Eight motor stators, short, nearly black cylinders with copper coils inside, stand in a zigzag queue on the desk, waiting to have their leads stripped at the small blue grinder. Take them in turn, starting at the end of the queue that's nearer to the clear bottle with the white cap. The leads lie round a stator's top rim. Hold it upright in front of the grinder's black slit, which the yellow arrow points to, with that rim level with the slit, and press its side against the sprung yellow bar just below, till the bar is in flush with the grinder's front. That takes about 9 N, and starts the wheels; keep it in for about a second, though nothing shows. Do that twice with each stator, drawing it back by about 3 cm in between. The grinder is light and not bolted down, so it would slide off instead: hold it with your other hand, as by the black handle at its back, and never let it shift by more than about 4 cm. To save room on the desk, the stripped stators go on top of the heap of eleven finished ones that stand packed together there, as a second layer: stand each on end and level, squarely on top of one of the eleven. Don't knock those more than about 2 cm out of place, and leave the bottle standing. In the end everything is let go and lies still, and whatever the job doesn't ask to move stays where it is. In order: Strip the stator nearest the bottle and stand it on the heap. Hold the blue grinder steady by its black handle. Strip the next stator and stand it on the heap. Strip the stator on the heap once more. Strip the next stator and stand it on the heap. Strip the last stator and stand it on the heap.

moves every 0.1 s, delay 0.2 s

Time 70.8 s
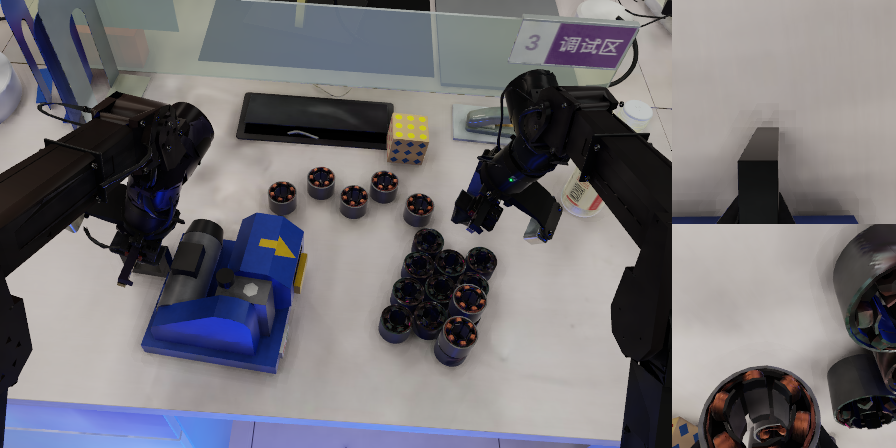C554 R554666377471594519454504411042 L444667355468595505516500599014

R516494498519474479490 L514504495497502494490
R516492500520474479490 L514504495497502494490
R517492501520474479490 L514504495497502494490
R517492502520474478490 L514504495497502494490
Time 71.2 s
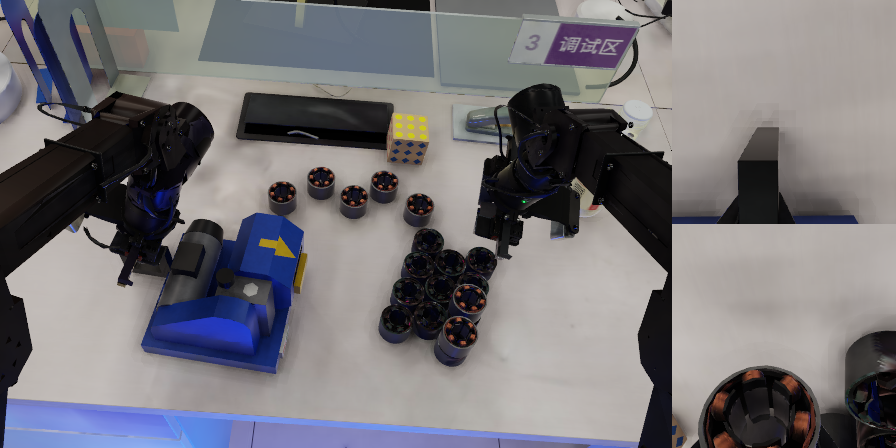C554 R560666373486595529485527405042 L444667355468595505516500599014

R517492502520474478490 L514504495497502494490
R517491503521474478490 L514504495497502494490
R517490503521474478490 L514504495497502494490
R518489505522474478490 L514504495497502494490
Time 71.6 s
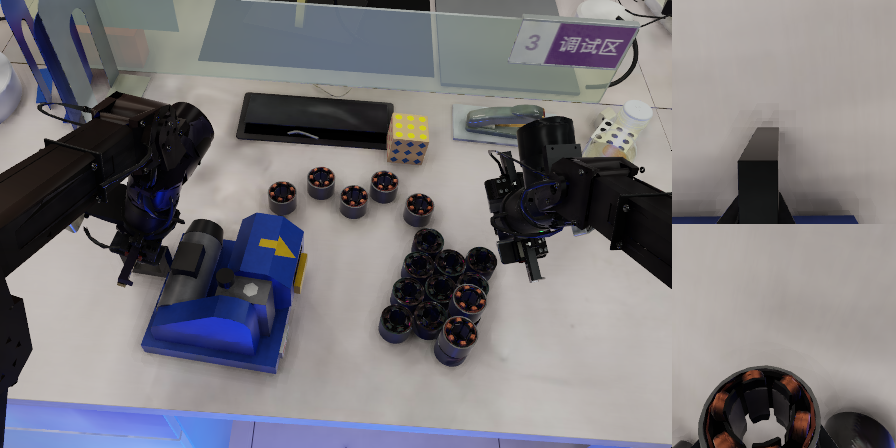C554 R566667370497589545525545414042 L444667355468595505516500599014

R518488505522474477490 L514504495497502494490
R517487505522474477490 L514504495497502494490
R516487505522474478490 L514504495497502494490
R515486504522473478490 L514504495497502494490
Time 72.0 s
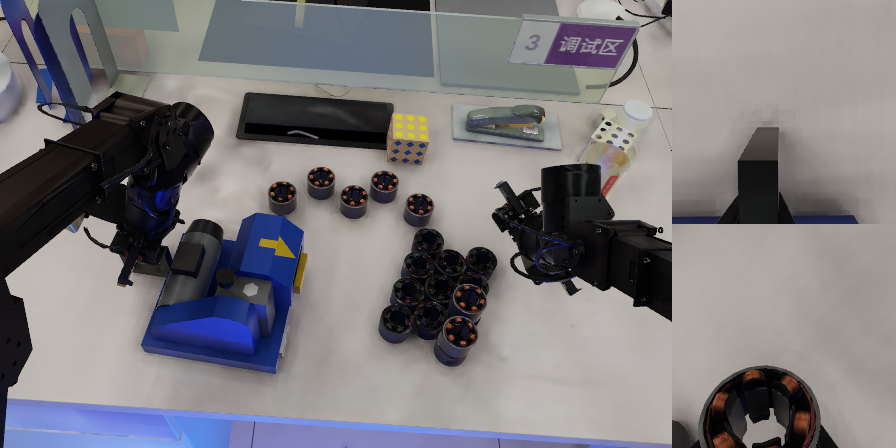C554 R572668367500578563562549439042 L444667355468595505516500599014

R514485504522473478490 L514504495497502494490
R513485504523473477490 L514504495497502494490
R512484504523473477490 L514504495497502494490
R512484503523472477490 L514504495497502494490
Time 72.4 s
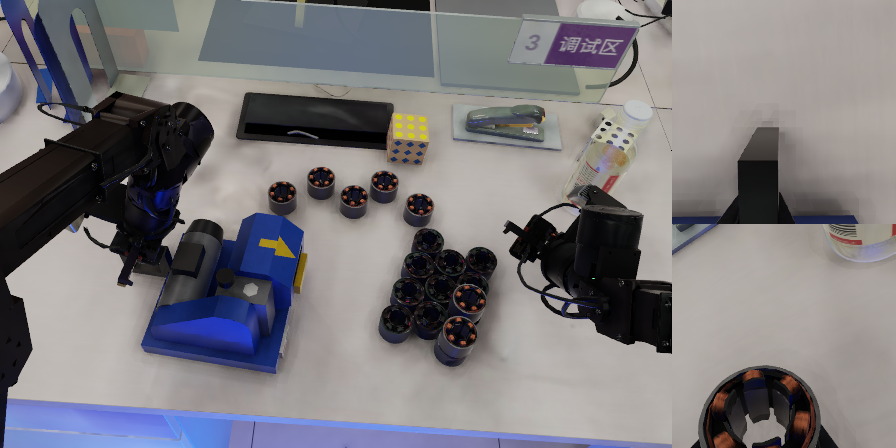C554 R579669365495564577588540472042 L444667355468595505516500599014

R511487502523472477490 L514504495497502494490
R509490500522472477490 L514504495497502494490
R506495501518478482490 L514504495497502494490
R504500501515483487490 L514504495497502494490
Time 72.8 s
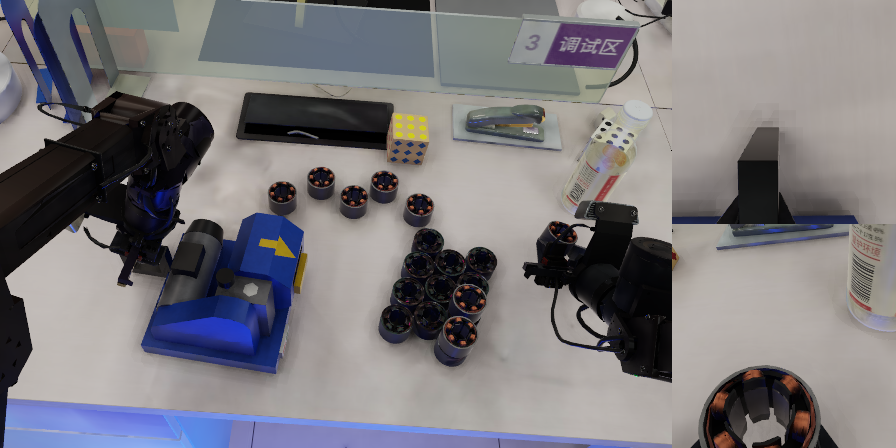C554 R585669364483548586598518509042 L444667355468595505516500599014

R501508502510490493490 L514504495497502494490
R499512503507495496490 L514504495497502494490
R497507504506497498490 L514504495497502494490
R497501504506497499490 L514504495497502494490
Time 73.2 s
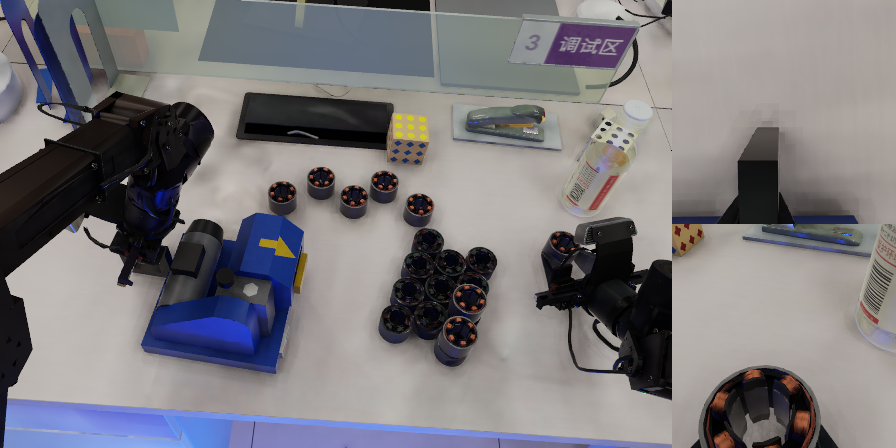C554 R588674364474542587596504527042 L444667355468595505516500599014

R498494504506497499517 L514504495497502494490
R497491503505497499517 L514504495497502494490
R498491503504498499512 L514504495497502494490
R498495501 L514504495497502494490
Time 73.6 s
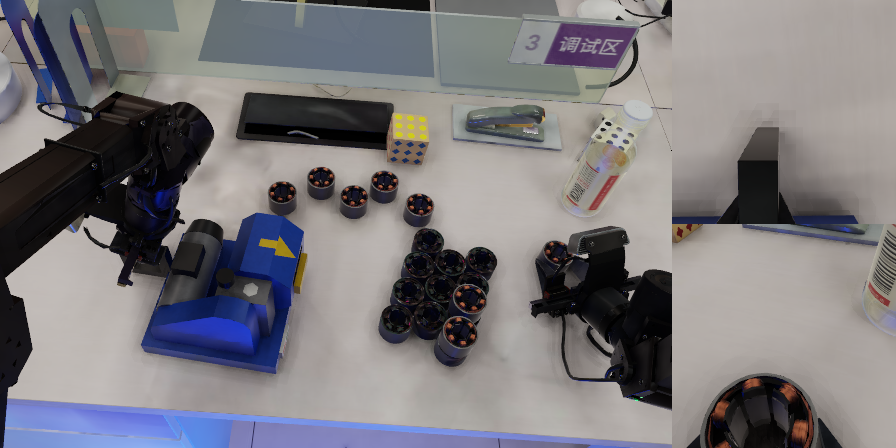C554 R587677364474540588596503528051 L444667355468595505516500599014

R498495501 L514504495497502494490
R499494502 L514504495497502494490
R499496501 L514504495497502494490
R500492498499498499500 L514504495498502494490
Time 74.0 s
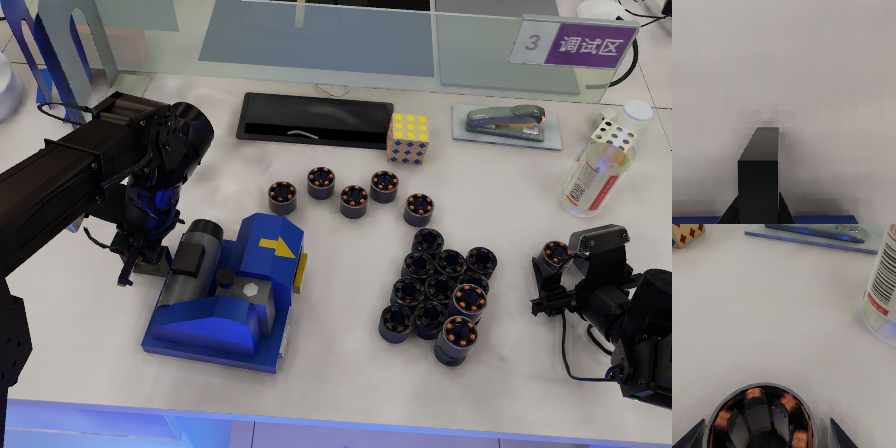C554 R587676364473539588596502528058 L444667355468595505516500599014

R501487495496498498500 L514504495497502494490
R502488493483496494500 L514504495497502494490
R503492492472493490500 L514504495497502494490
R503497487465492488500 L514504495497502494490
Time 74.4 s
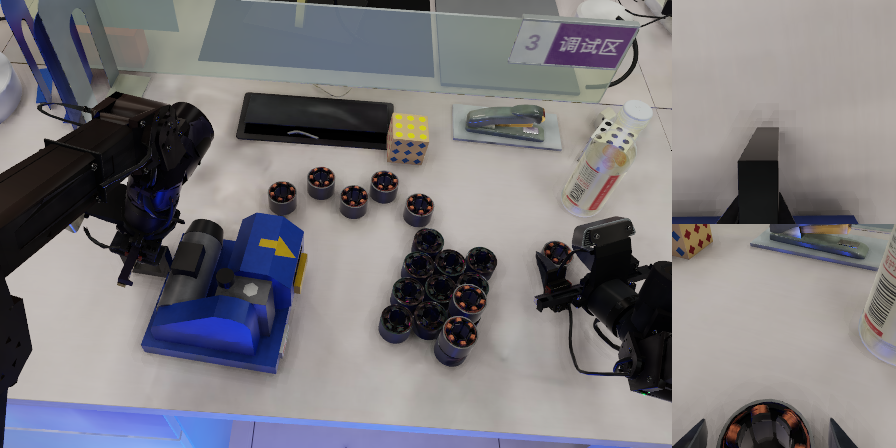C554 R587671364472541587595500531058 L444667355468595505516500599014

R502503481462492488500 L514504495497502494490
R500504480465493489500 L514504495497502494490
R501501481469493490500 L514504495497502494490
R501506484479496494500 L514504495497502494490
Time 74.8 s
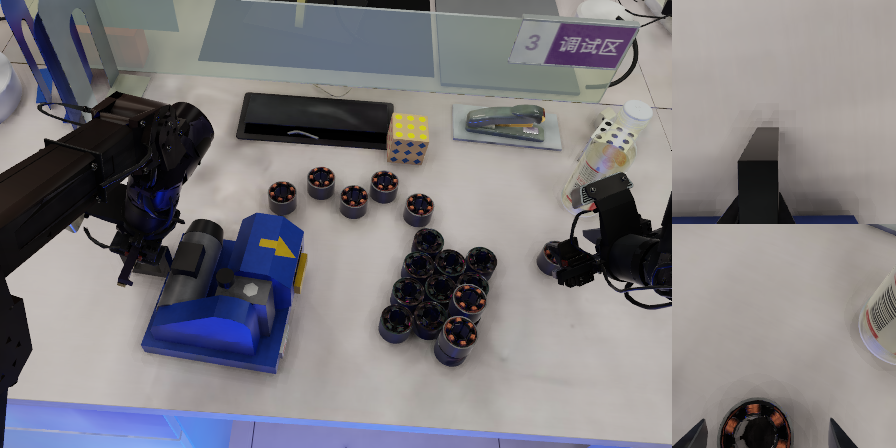C554 R589665364474573563591498540058 L444667355468595505516500599014

R500508487489498498500 L514504495497502494490
R500507492495500499500 L514504495497502494490
R501504496 L514504495497502494490
R501503496 L514504495497502494490
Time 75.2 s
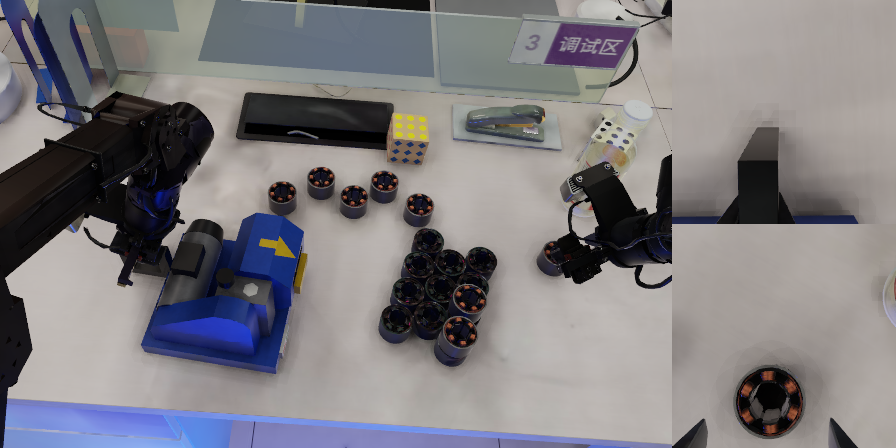C554 R589665360476586546589500546058 L444667355468595505516500599014

R500503496 L514504495497502494490
R500502497 L514504495497502494490
R500502498 L514504495497502494490
L514504495497502494490
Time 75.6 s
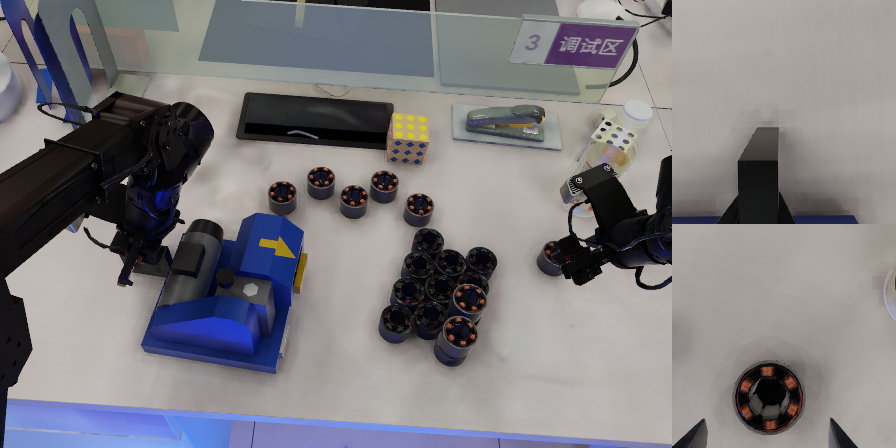C554 R589666360477586545589500546058 L444667355468595505516500599014

L514504495497502494490
L514504495497502494490
R496505505499494500500 L514504495497502494490
R492510510500488500500 L514504495497502494490
R489516512500486501500 L514504495497502494490
R489519511501487501500 L514504495497502494490
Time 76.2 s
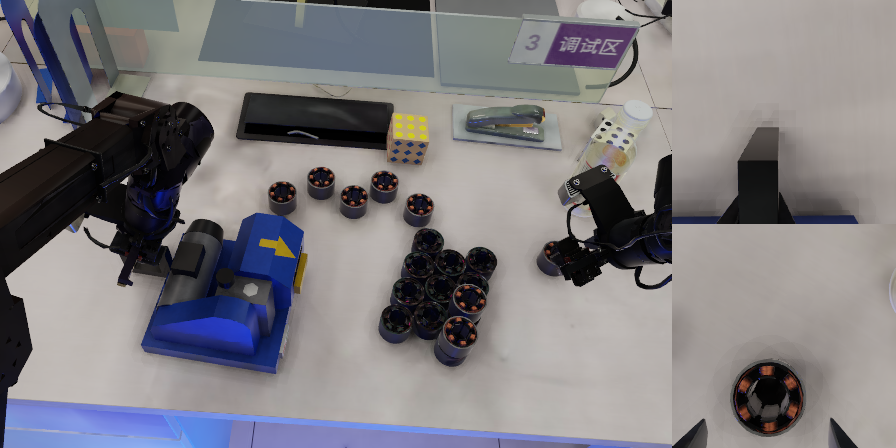C554 R589668360476587543587500549058 L444667355468595505516500599014

R493518507501492501500 L514504495497502494490
R497514505502496501500 L514504495497502494490
R499506504503499501470 L514504495497502494490
R499501503502499501470 L514504495497502494490
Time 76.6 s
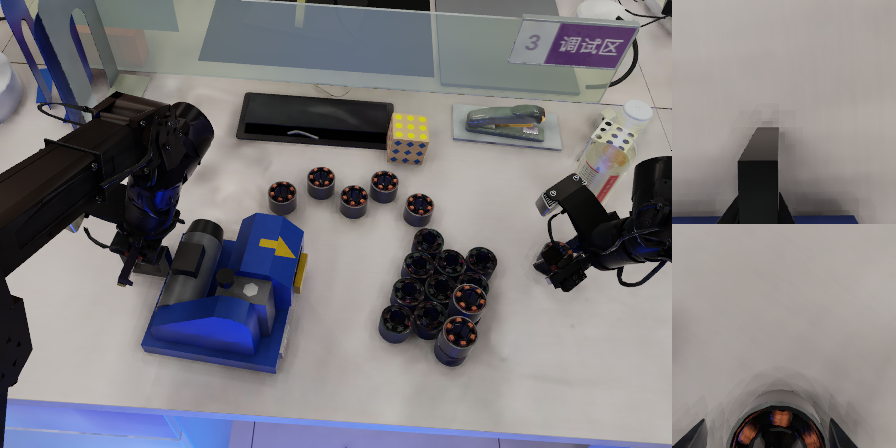C554 R586675363470588538580501560058 L444667355468595505516500599014

R497499501501499502483 L514504495497502494490
R497499500500499501486 L514504495497502494490
R497499500500499501486 L514504495497502494490
R498499500500500501486 L514504495497502494490
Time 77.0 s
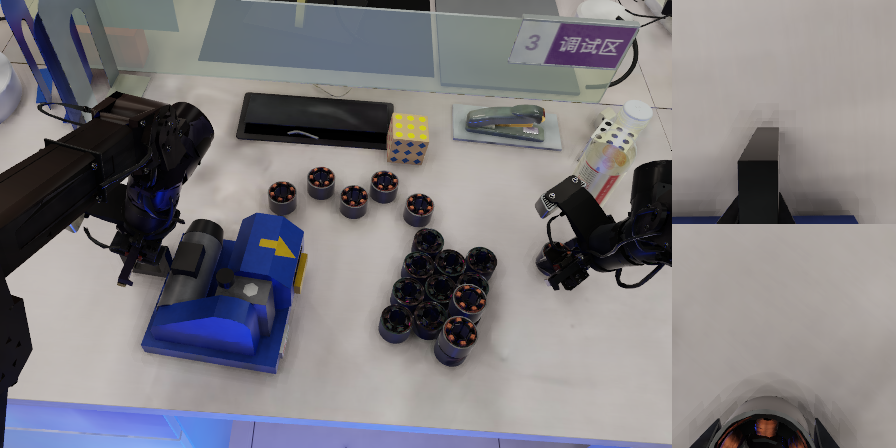C554 R587676363471587539580500560043 L444667355468595505516500599014

R498492500 L514504495497502494490
R498484500500499501490 L514504495497502494490
R495473500501495501490 L514504495497502494490
R492463502503491501490 L514504495497502494490
R476468500503488501490 L514504495497502494490
R462477497502487500490 L514504495497502494490
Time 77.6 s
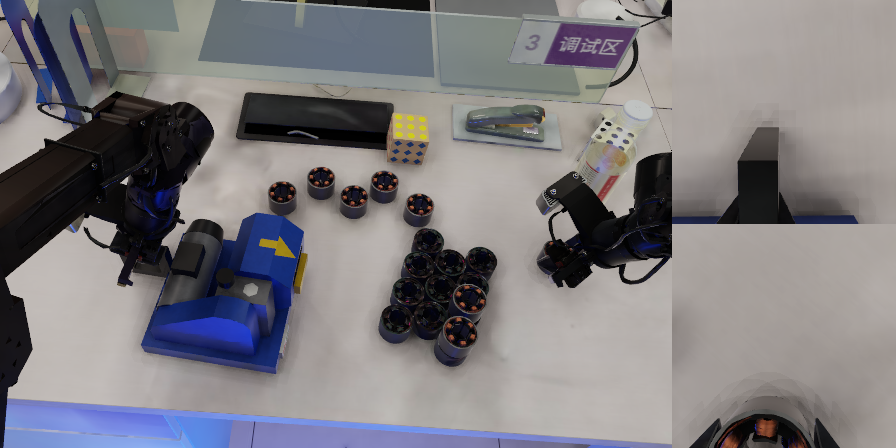C554 R586672362469588536578502562043 L444667355468595505516500599014

R446482494501484501490 L514504495497502494490
R440481495502483501490 L514504495497502494490
R438481494503483501490 L514504495497502494490
R437482492503483500490 L514504495497502494490
